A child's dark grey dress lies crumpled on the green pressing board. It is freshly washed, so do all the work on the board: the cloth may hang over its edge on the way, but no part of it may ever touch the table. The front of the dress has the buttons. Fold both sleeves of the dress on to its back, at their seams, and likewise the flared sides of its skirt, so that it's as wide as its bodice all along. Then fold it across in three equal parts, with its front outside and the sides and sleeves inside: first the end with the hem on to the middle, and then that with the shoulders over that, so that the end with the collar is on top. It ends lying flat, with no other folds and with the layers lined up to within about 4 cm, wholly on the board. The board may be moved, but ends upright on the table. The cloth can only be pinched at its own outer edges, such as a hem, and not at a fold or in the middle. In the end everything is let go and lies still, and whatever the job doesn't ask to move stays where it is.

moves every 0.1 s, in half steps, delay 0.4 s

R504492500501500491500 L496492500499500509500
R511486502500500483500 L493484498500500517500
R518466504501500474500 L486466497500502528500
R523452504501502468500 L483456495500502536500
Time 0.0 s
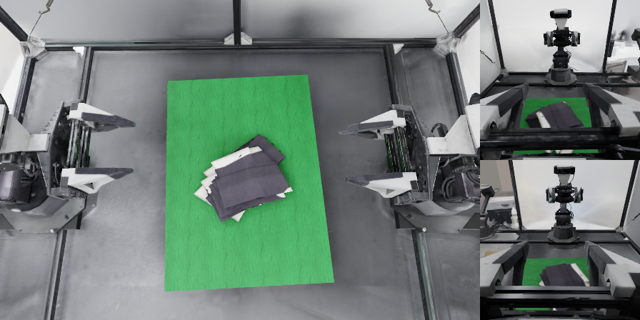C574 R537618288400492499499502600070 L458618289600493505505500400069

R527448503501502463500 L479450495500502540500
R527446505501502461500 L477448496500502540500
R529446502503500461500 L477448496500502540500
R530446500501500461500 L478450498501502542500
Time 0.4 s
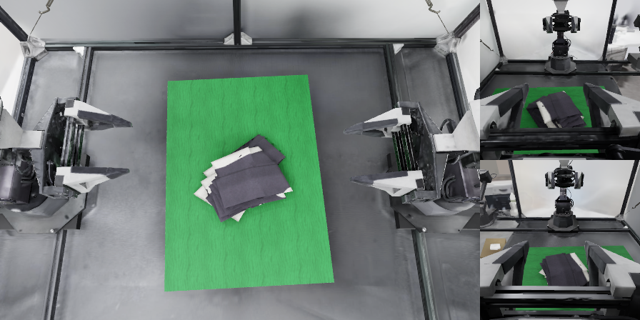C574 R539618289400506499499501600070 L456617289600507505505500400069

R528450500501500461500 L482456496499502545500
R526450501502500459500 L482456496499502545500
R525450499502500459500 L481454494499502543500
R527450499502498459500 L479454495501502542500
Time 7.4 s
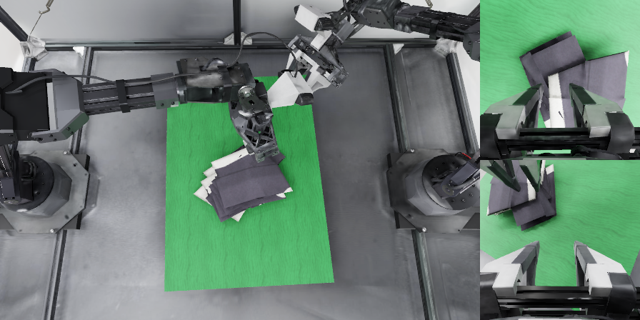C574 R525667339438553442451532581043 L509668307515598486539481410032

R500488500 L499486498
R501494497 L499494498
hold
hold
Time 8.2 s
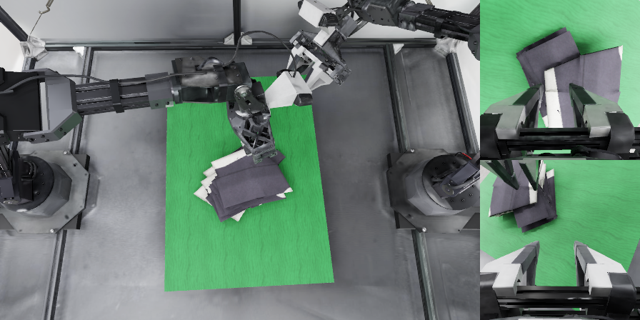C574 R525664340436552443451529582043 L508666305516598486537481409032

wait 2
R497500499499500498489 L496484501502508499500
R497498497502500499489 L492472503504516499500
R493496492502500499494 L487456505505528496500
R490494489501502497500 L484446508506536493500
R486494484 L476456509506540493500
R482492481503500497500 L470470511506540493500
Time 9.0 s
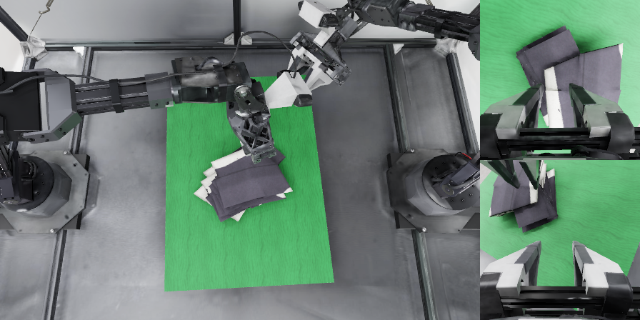C574 R526664339436552443451530582036 L507665305515598486535481408032

R481490477 L464482511507540495500
R479490478502500495500 L457492511505538496500
R478488476 L451496512506538498500
R478488476502500495500 L450496510506540498500
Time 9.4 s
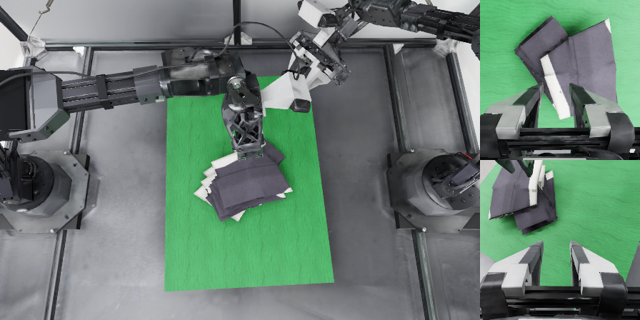C574 R525663338436553444452529583032 L503658304515598485511484402032

R479488478505500496500 L448498510506540498500
R478488476505498496500 L448500510506538498500
R478488474505500496500 L448502510506538498500
R475488473504500494500 L448502510505538496500
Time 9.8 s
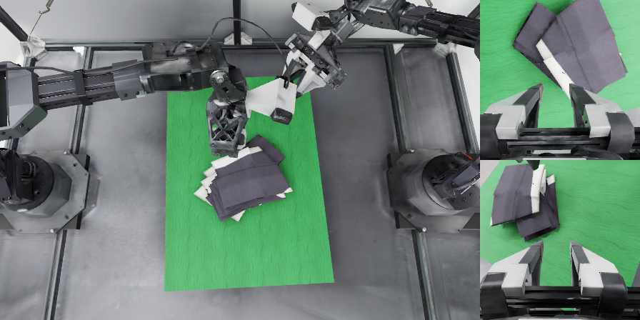C574 R522661335436554445453529583032 L496656305515598485483488402032

R473488472506500493500 L448506509506538498500
R472488470506500493500 L450506510506538498500
R467486469507500495500 L454508508506538498500
R465486468507500495500 L459510509506538498500
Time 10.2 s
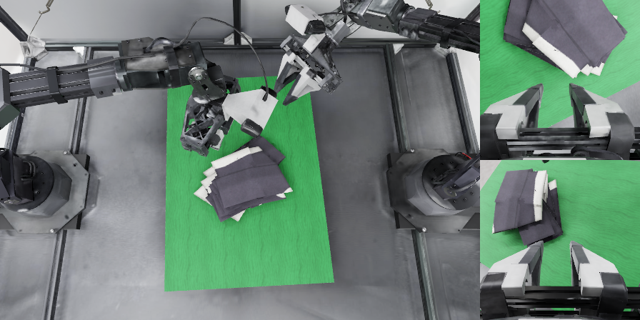C574 R519658332437557447454528584032 L487654305514598485457492410032

R457486465511500494500 L460514506504538499500
R454482462512502493500 L461518504504540499500
R448480457514502493500 L461520504504538500500
R446480456514502493500 L463520503506538500500
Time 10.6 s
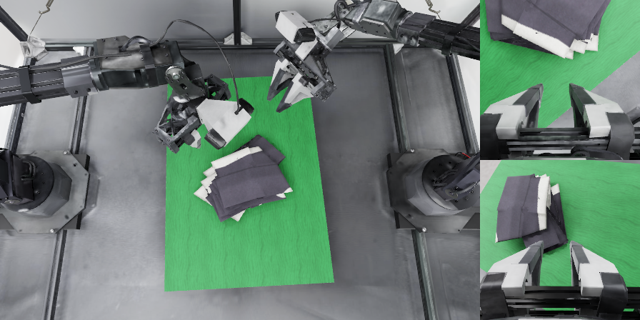C574 R515657327439561449456528585032 L479653306513598485434498425032

R443482455514502491500 L465522502506538500500
R444482457514502493500 L467526502504540500500
R444484457514502493500 L470526498504540500500
R447484460515502494500 L472528500504538500500
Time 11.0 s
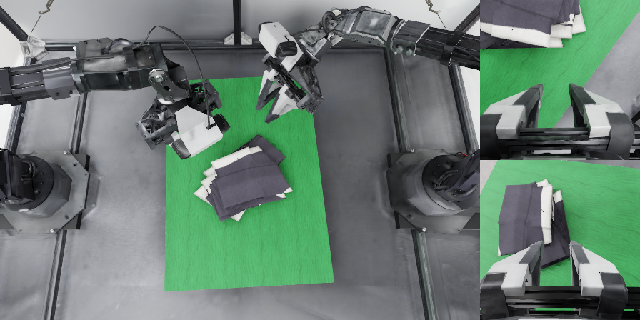C574 R509655320442567453460527587032 L472654306512598486417502445032

R450488463511500496500 L477526500504538500500
R455492465509500497500 L478528499504540500500
R461502476 L481528501504540500500
R465508481 L485528501504540500500
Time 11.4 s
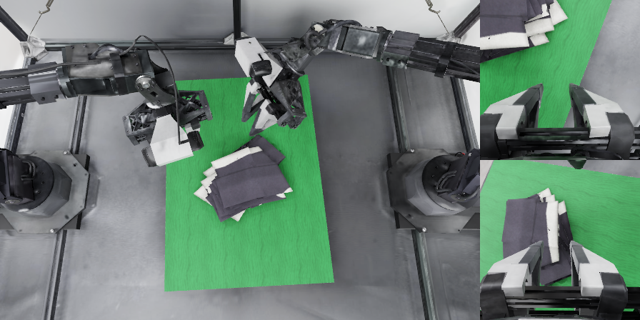C574 R501653312446573458463524590032 L467656306511598487405507469032

R470520481 L487528500504540500500
R470530483 L489528500504540500500
R475540484 L493528498504542500500
R480544486 L493526498505540502500
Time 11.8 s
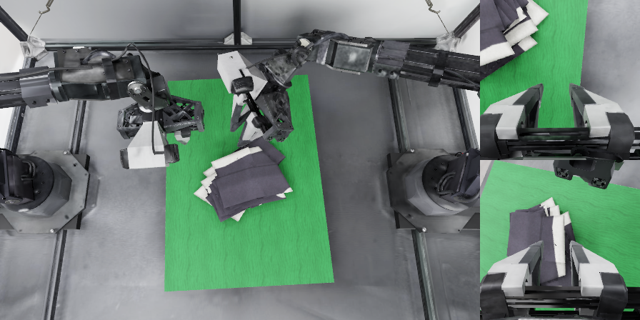C574 R496652307448576461463521591032 L464658307511599488401511496032

R486538490 L496524500503526503500
R492538490 L493524498501522504500
R493536494 L493526498501522504500
R495536491 L493526498501524504500
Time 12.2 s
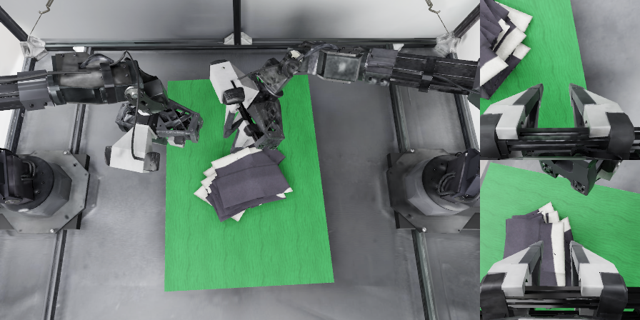C574 R492656305447576462464520591032 L463660308511599489403513523032

R495526491 L494520500501514504500
R495524491 L495522498500514504500
R495526491 L495522498501518504500
R495530491 L496522500501522504500
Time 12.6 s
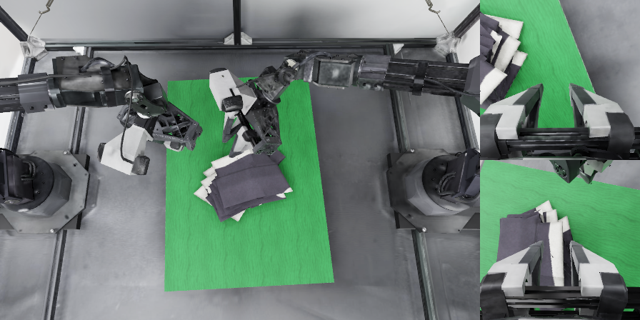C574 R492660304447576462464520591032 L463662308511599490409514538032

R495530493 L496522500501524504500
R497526492 L496522500503526503500
R495522493 L495522498501518504500
R495516493 L495518498500508506500
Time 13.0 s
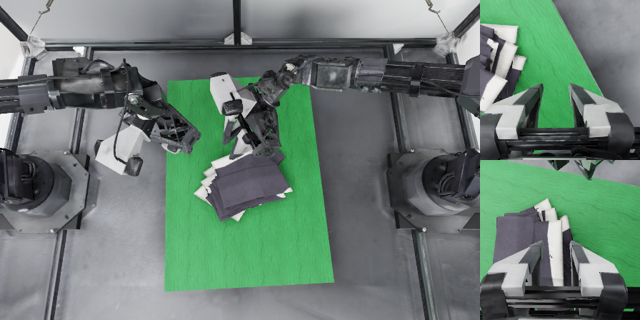C574 R492663304446576462464520591032 L463662308511599491414514549032

R495512493 L496518500498500507500
R495512493 L496518500498498507500
R495512493 L496518500498500507500
R495512493 L496518500498500507500
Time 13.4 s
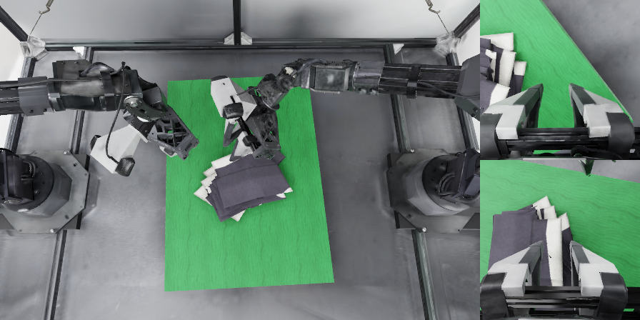C574 R492665304446576462464520591032 L463663308511599491422514560032

R495508493 L496518500498498505500
R497504497 L496512500
L500506500
hold
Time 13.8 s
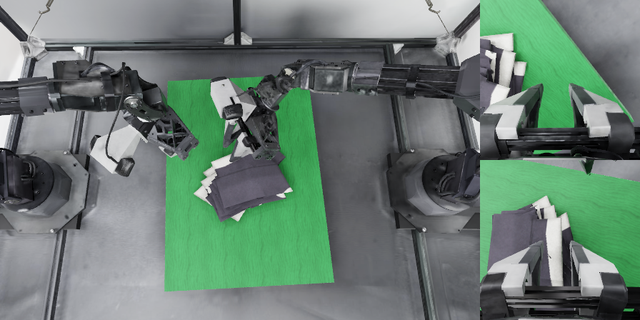C574 R492666303447576462464520591032 L463663308511599491422514561032

hold
hold
hold
R499504503
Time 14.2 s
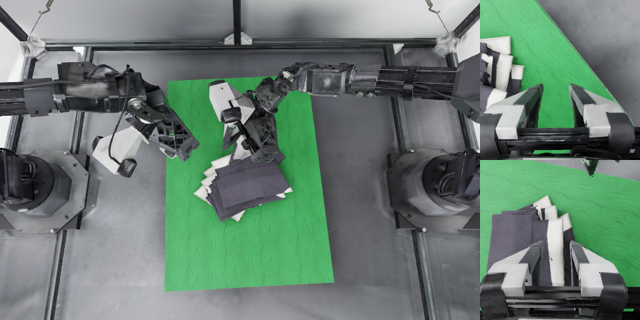C574 R491667303447576462463520591032 L462665308509599491421513561032

R497508503
R497508503
R499504503
hold
hold
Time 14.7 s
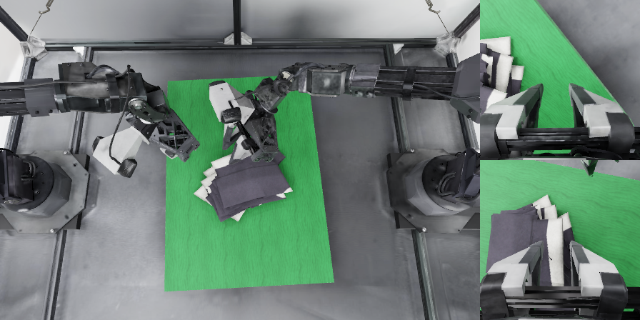C574 R491667303448576462463520591032 L462665308509599490421513560032

hold
R499498503498500501468
R500500504498500501468
R501500504500500500482
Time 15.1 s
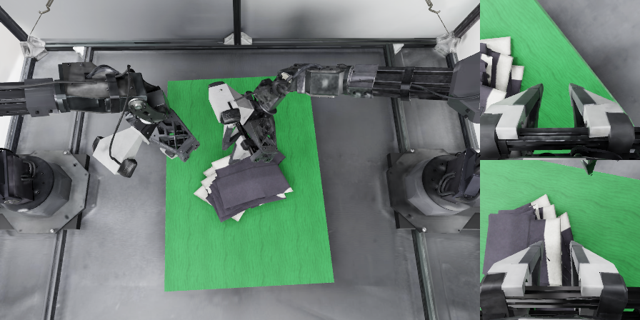C574 R491668303447576462463520591032 L462665308509599490421513560032

R501498502500500500490
R501500502500500500490
R501500502500500500490
hold
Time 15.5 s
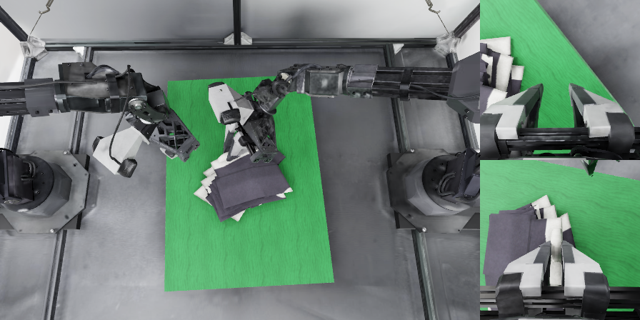C574 R491668303447576462463520591011 L462665308509599490421513560032

hold
hold
hold
hold
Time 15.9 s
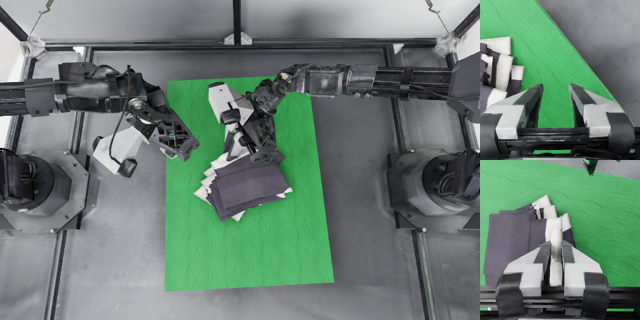C574 R491668303447576462463520591011 L462665308509599490421513560032

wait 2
R500494500509500501490
R500488500516500503490
R500474494527500505490
R499460485537500508490
R502458478542498510490
R502458478542498510490
R505462479540498509490
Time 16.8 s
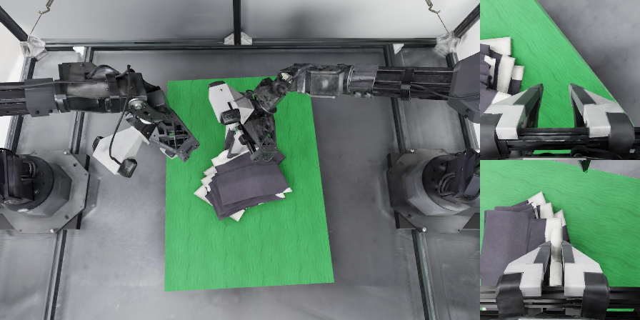C574 R491668305447579468464513592011 L462665308509599490421513560032

R504462477538498510490
R504466477535498508490
R504468477533500509490
R506470475531500508490
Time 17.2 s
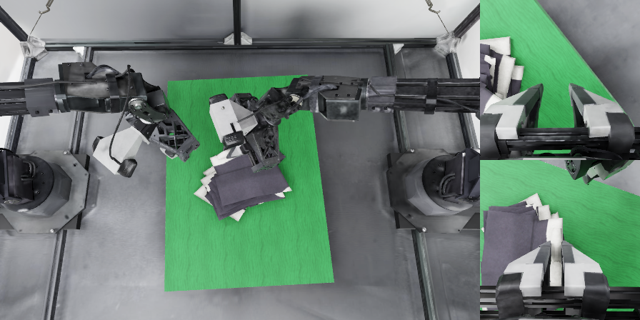C574 R491662303444582485464492593011 L462665308509599490421513560032

R506472475529498509490
R506474475529498509490
R504474475527498509490
R505474473527498509490
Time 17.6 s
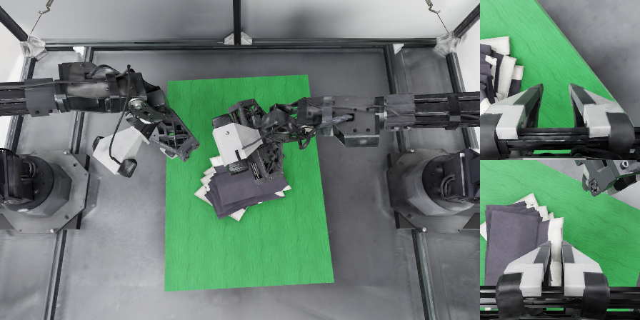C574 R492658301442581502466473590011 L462665308509599490421513560032

R504476471529498509490
R506478470529498509490
R507478468529498509490
R508478465531498510490
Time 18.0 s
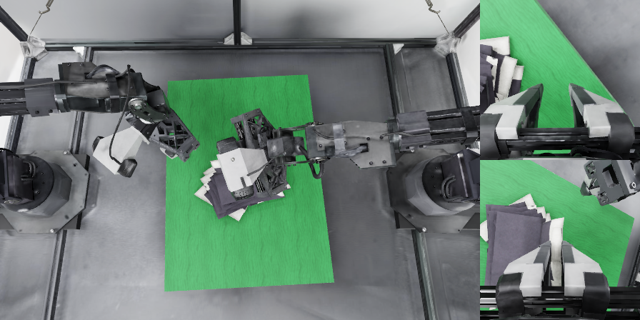C574 R493654297439578515468459585011 L462665308509599490421513560032

R509480467529498510490
R507484472524496508490
R507486478519498506490
R506488483515500507490
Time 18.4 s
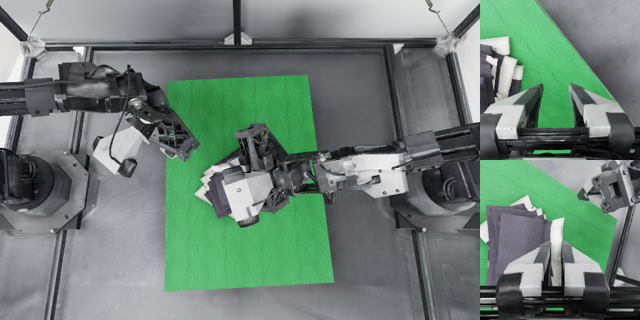C574 R494651293437572528471444578011 L462665308509599490421513560032

R506492481515500505490
R507494478515498505490
R507494478517498505490
R505500479514498503490
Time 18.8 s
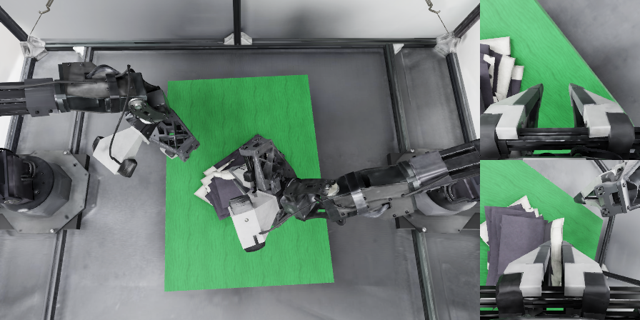C574 R495649290434566537473434570011 L462665308509599490421513560032

R501500487510498503490
R501506491
R500504494
R500504494
